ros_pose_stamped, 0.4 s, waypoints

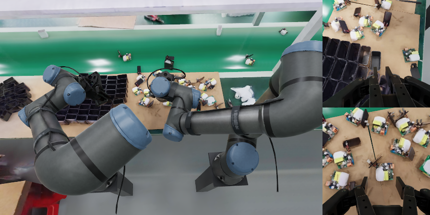R 358 -20 86, 38 -9 -92, -22 -98 0, 56. L 348 269 121, 13 -49 -86, -97 -25 0, 19. Camera -173 12 994, 46 -1 -89, -4 -100 -1
right_pose: {position: {x: 0.3584, y: -0.0201, z: 0.0863}, orientation: {x: 0.974, y: -0.108, z: 0.196, w: 0.022}}
right_gripper: {position: 0.0557}
left_pose: {position: {x: 0.3477, y: 0.2686, z: 0.1206}, orientation: {x: 0.762, y: -0.592, z: 0.207, w: 0.159}}
left_gripper: {position: 0.0187}

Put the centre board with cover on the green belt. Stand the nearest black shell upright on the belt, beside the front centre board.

right_pose: {position: {x: 0.3418, y: -0.0307, z: 0.0843}, orientation: {x: 0.974, y: -0.108, z: 0.196, w: 0.021}}
right_gripper: {position: 0.0559}
left_pose: {position: {x: 0.3467, y: 0.2631, z: 0.1023}, orientation: {x: 0.738, y: -0.622, z: 0.200, w: 0.168}}
left_gripper: {position: 0.0138}
